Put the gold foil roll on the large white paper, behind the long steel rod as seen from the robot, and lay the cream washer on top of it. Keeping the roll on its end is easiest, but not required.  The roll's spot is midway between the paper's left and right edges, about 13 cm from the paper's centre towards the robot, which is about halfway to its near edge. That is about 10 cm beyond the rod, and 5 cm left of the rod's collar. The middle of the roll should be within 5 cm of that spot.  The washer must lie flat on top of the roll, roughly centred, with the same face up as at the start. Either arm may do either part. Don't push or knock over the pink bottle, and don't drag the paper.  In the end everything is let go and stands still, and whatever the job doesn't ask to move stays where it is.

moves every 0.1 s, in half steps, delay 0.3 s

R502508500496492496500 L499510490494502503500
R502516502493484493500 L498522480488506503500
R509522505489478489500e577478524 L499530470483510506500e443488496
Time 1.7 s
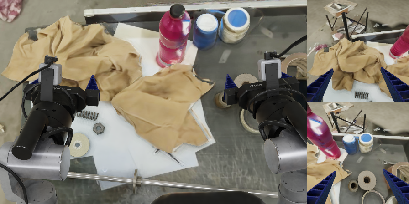C575 R560724327484558580598502519104e575719223 L452723325509556583599498490103e444721217

R510528503485472488500e592470531 L494538464479510506500e429484493
R512532503484470486500 L496544458477510508500
R510532503484470486500 L496546458479510506500
R511530505485470488500 L498544460479510506500e457484496
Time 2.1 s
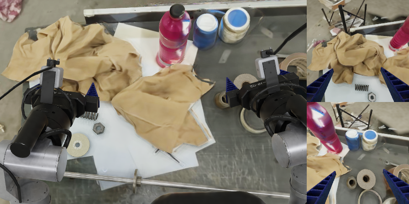C575 R560727327477564573595498532104e584717227 L451728321512563576599499485103e439719217

R511530505485470488500 L494546458477510508500e454482501
R513530505484472486500 L496544458477512508500
R510530503484470486500e540462540 L496544460477510506500
R508530503485470488500e538458540 L494544460477510506500
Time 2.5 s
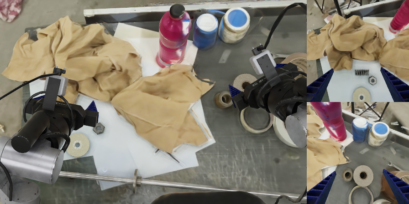C575 R562734328467575557583494556104e595710235 L451738311513577563597502477103e429716217

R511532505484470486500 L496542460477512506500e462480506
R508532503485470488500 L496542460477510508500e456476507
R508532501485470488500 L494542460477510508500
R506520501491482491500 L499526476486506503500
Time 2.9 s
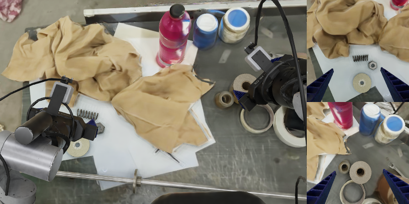C575 R563739328464583543570493571104e601704242 L450746304514586550595502470103e425714217

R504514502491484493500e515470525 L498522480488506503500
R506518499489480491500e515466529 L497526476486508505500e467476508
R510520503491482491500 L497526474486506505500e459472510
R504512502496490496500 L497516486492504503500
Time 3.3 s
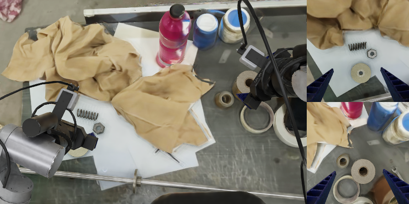C575 R564744329464589529555495583104e601699250 L449752297513592537593501464103e420711219

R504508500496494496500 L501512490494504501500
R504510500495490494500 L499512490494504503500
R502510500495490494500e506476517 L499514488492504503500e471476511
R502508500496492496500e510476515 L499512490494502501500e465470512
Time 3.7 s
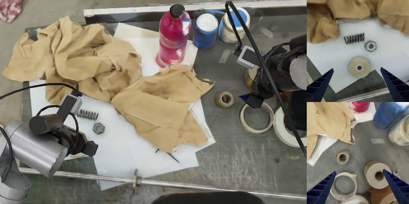C575 R565747329465591521546497589104e603694254 L449757293512595530592501461103e415707220

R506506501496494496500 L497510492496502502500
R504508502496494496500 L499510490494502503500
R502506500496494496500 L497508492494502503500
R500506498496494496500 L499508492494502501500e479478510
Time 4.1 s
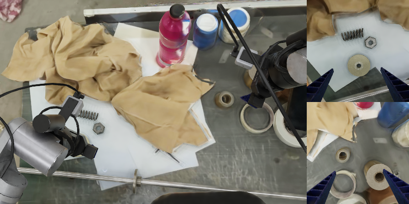C575 R565749329467593516540499592104e603691257 L449759291511596526591500459103e411704222

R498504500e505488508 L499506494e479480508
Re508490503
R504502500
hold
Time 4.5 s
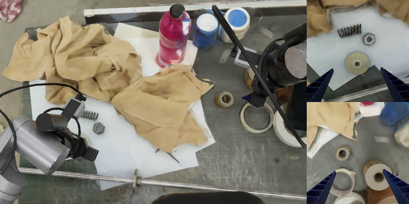C575 R565750329468594512536500593104e602690259 L448761289511597522591500458103e409702223

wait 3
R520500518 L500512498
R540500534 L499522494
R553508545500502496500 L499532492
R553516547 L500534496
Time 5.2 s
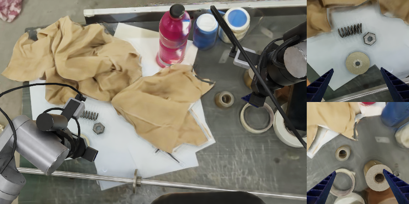C575 R566751329468594512536500593104e603688260 L449761290511597522591500457103e408702223

R533514531 L500524496e494494497
R515532512498502498500 L500522496e494494497
R505552506e485498512 L498524500
R502554500e489498509 L500524498
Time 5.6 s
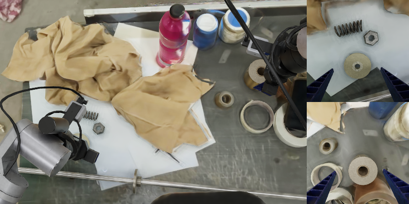C575 R577753338470595512537500593104e600684265 L449767289511597522591499458103e409703221

R504540500 L500520498
R502526502 L500512498
R498518500 L500508498
R500508500500498498460 L500504500502500500460
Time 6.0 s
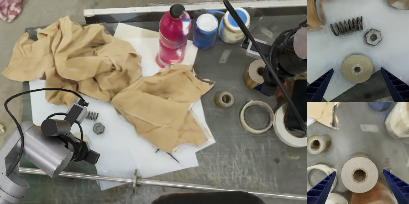C575 R577761339470595512537500593104e598684267 L448771289511597522590499457103e409702221

R498504500500498498460 L500502500502500500460
R498500500500500500460 L500500498500500500460
R498500500500500500460 L500500498500500500460
R498500500500500500460 L500500500500500500460
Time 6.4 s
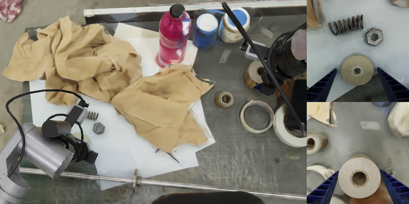C575 R577764339471595511536500593073e597684267 L448772289511597522591500458070e409703220

R498500500500500500460 L500500500500500500460
L500500498500500500460
R498476500 L500480498
R498452500 L500460498
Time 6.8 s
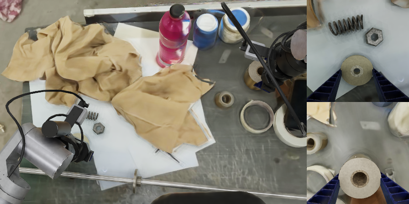C575 R577764339471595511537500593073e597684267 L448772289511597522591500457065e409703220

R501426506 L472442505
R499416506 L445436508
R475418493e533472492 L423440510
R453430473e535480486 L422444506
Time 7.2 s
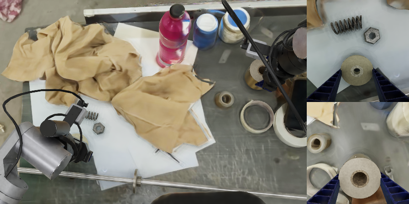C575 R577757338471595510537501593073e600682266 L447766288512597522590499457065e406700220

R467464477 L440460504
R491490493 L460476502
L474486501
L476488503e484476500
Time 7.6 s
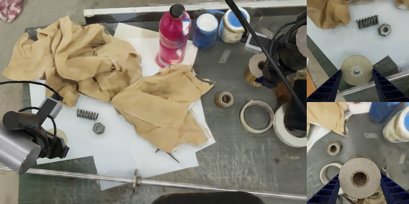C575 R572745335471595511537500593073e604678265 L434756290511597522590499457065e400693219

L482490502e486478499
L486492499
L488492499
L488492501
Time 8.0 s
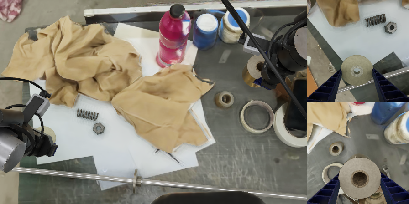C575 R571744335471595511537500593073e605678265 L429753290511597522590500457065e397689218

L488492501
L488492501
Re506488501 L492496501
Re506488501 L496498500
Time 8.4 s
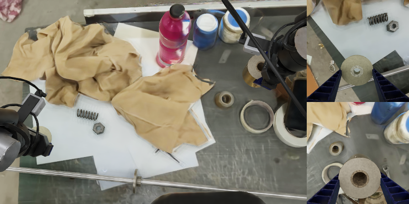C575 R571744335471595511536500593073e605678265 L427751290511597522590500457065e396687217

hold
hold
hold
hold
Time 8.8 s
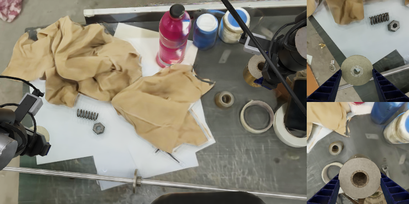C575 R572744335471595511536500593073e606677265 L426751290511597522590500457065e395686217

hold
R476500482
R454500467
R441502456
R443502456500496498490
R441502454
R460502468
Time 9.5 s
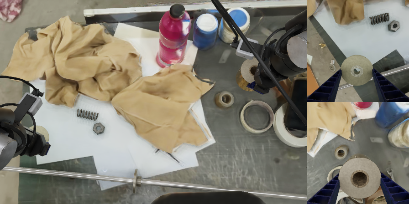C575 R564744330471595512537500593073e607679263 L426751290511597522591500458065e395686217

R460502468
R452502463500498500490
R437504452
R460504468
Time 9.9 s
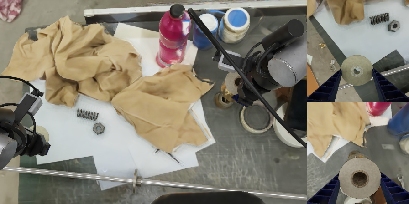C575 R555743323472595512537500593073e607681262 L426751290511597522591500458065e395686217

R460502468
R452502463
R437502452500494500490
R461502470
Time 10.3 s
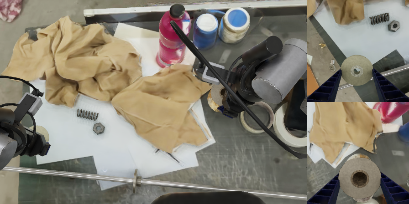C575 R546744316471595512536500593073e605684262 L426751290511597522591500458065e395686217

R459500470
R450500465e485500512
R435500453e479500514
R461498472
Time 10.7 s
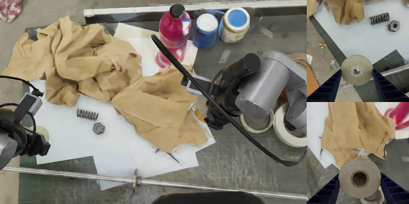C575 R536744309472595511535500594073e602686262 L426751290511597522591500458065e395686217

R459500472
R450500465500498500490
R435500453
R459500474
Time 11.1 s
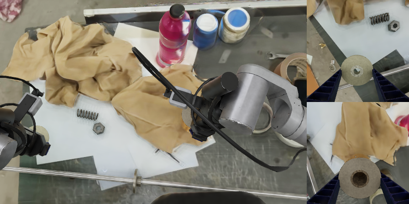C575 R527744303471595511535500594073e599686264 L426751290511597522591500458065e395686217

R455502477e474492519
R445506476e464492524
R430506469500494500490
R456504481
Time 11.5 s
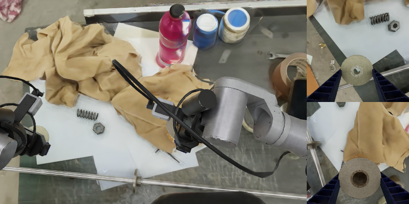C575 R516744296471595510534500594073e591688267 L426751290511597522591500458065e395686217

R457508488
R443514490
R428514483e437498517
R455508493e463490514
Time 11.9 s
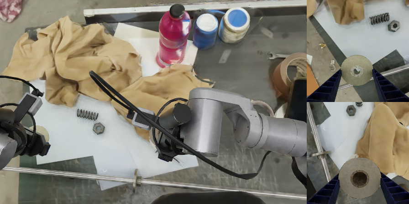C575 R506745291470595510532500595073e584688270 L426751290511597522591500458065e395686217

R455512497
R441520494
R428522489
R455514497
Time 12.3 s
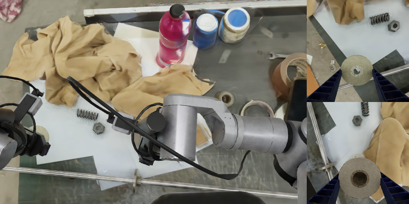C575 R495747289471595510532500595073e574688272 L426751290511597522591500458065e395686217

R464526498
R456542499
R465534492e470496499
R486532497e488496501
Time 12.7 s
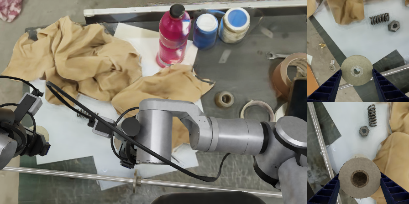C575 R484751288471595510532500595073e564689273 L426751290511597522591500458065e395686217

R494538503
R496538498
R498528496
R498516498
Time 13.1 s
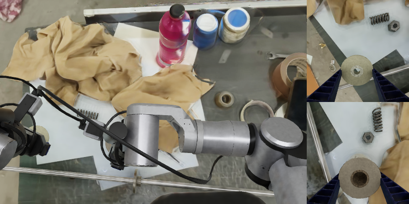C575 R478758288470595510532500595073e560690272 L426751290511597522591500458065e395686217

R500510498e501492506
R498504496500498500525e501490508
R502502502502498500525
R500502500500500500521
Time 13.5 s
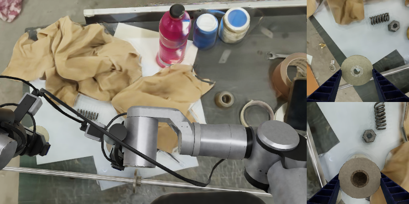C575 R478763287470595509532501595073e559691271 L426751290511597522591500458065e395686217

hold
hold
hold
hold
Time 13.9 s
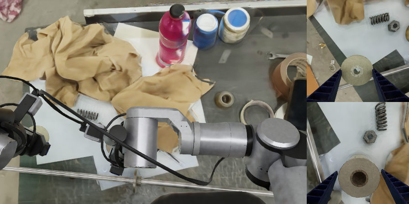C575 R478763288470595510532500595097e559690272 L426751290511597522591500458065e395686217

R500476498
R502452500
R508418503
R522404502
R512436503
R502478504
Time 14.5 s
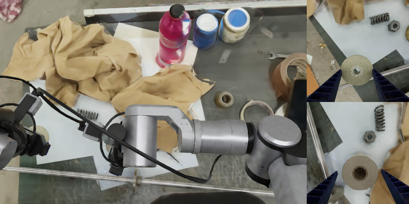C575 R479755287471595509532501595097e560687274 L426751290511597522591500458065e395686217

hold
hold
hold
hold
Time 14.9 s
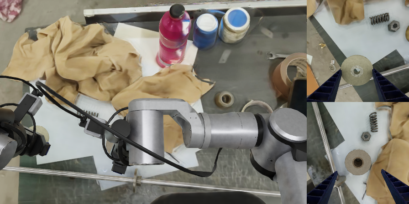C575 R481747287471595509532500595097e563684276 L426751290511597522591500458065e395686217

R528494501502500504500 L518500498500504500490
R559488502503500508500 L534500498500508500490
R542492502503500506500 L530500499500506500490
R540490498503498508500 L536498498500506500490
R554486500503498510500 L550498497500510500490
R569486503503500510500 L562498497500512500490
R564484499503498510500 L566498497500514500490
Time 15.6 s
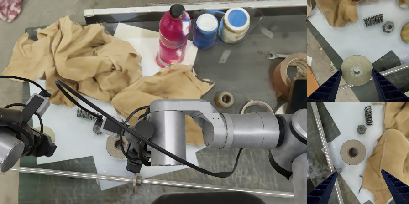C575 R490745288467594511532500595097e574684275 L430751290511597522589500455065e396687219

R568486499503498510500 L574498498502516500490e510502539
R566486499503500510500e584500457 L574498498502514500490e511500543
R566486499503500510500e581498451 L574496496500516500490
R566484499501500510500 L576496496500516500490
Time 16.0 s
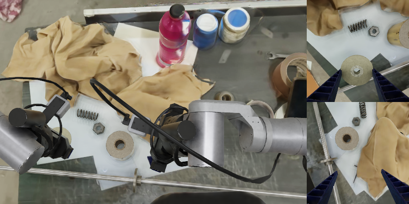C575 R505742289460591513531500595097e593683269 L444751289513597520585500447065e400690225

R568484501503500510500 L574496498500514500490
R561486502503500510500 L574498496500514500490e523502550
R556488500503500508500 L574498496502516500490e524494552
R551490503503502506500 L568498497502516500490
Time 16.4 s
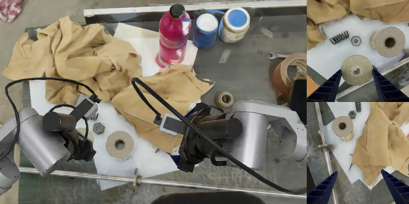C575 R518739289455588515531500595097e608680261 L457750288515597519580500440065e403692233

R532494501 L546498497500510500490
R524496499500500504500 L534506498500506500490
R522494500 L532512499500504500490e509490525
R524496501500500504500 L532514497500506500490e507484527
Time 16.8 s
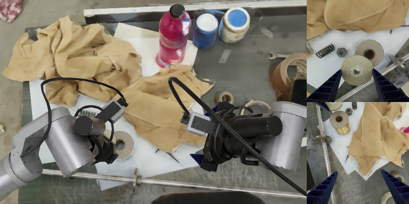C575 R529737289451585517531500595097e620674251 L470750287517597518573500432065e408693242

R518496502e516494476 L522510500
R516498500e512498481 L518508500
R512498501502502502500 L512510501
R510498501 L504512502e497490508
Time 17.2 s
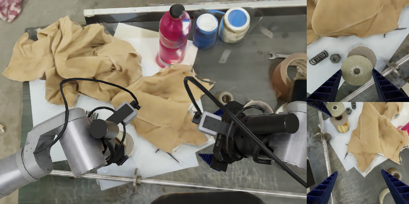C575 R533735289448584517531500595097e624671246 L477752287517597517571500429065e411692246

R510500501 L504514500e495486509
R508498501 L500512500
R508498501 L502512500
R508498501500500502500 L502512502
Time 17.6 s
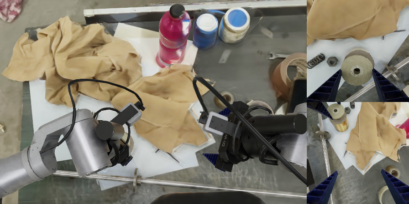C575 R536735289448583518532500595097e626670244 L478754287517597517571500429065e412692247

R506500501 L502508498
R504502502 L502504498
hold
hold
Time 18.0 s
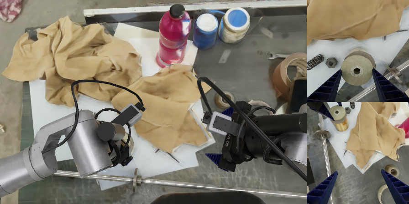C575 R537734289447583518531500595097e627668243 L478756287517597517571500429065e412692248

L502500500500502500540
L502500500500502500540
L502500500500500500533
L502500500500500500513
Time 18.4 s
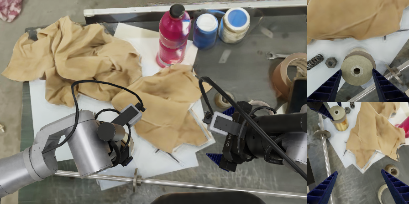C575 R537735289447583518531500595097e627668242 L478757287517597517571500429067e412692247

hold
hold
hold
hold
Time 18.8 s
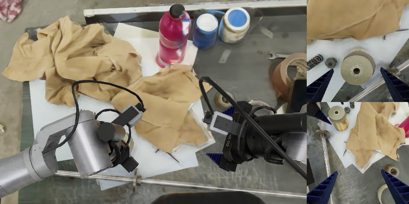C575 R537735289447583518531500595097e627668242 L478757287517597517570500429103e412692248

L500472500
L498444498
L494410497
L487394489
L492430497e482450518
L498476504e489470509
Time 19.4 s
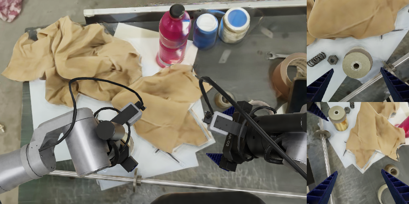C575 R537735289447583518531500595097e627668242 L478747285517597516571499429103e411688250

hold
hold
hold
hold
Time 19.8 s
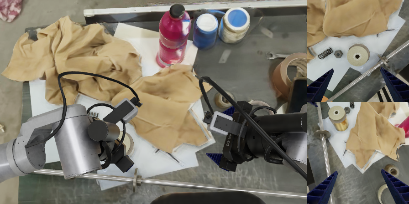C575 R537735289447583518531500595097e627668242 L476738285517597517571500429103e408682252

hold
hold
hold
hold
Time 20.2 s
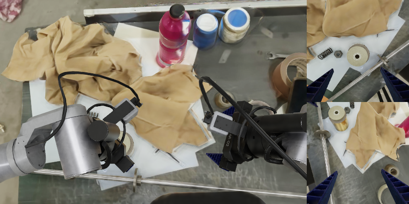C575 R537735289447583518531500595097e627668242 L477738285517597517571500429103e408682253

hold
hold
hold
hold
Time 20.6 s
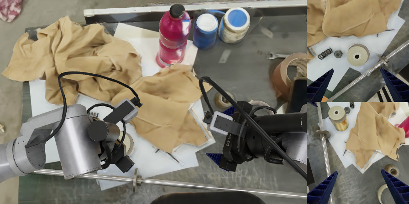C575 R537735289447583518531500595097e627668242 L477738285517597517570500429103e408682253

hold
hold
hold
hold
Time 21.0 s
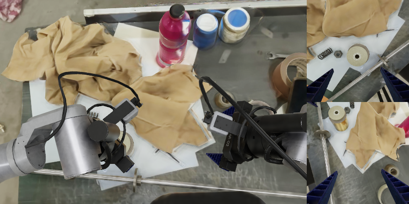C575 R537735289447583518531500595097e627668242 L477738285517597517570500429103e408682253

done
